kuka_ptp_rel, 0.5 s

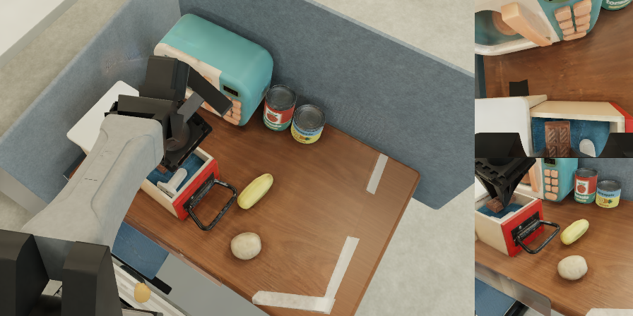R joints 23 86 60 -39 -1 33, 279 150 87, 37 18 -91, -13 -96 -24, 27. Camera 67 -134 747, 38 23 -90, 53 -85 0

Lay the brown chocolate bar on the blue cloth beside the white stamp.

PTP_REL {A1 0.07, A2 0.32, A3 -0.68, A4 1.12, A5 0.02, A6 0.04}
GRIP(0.0)
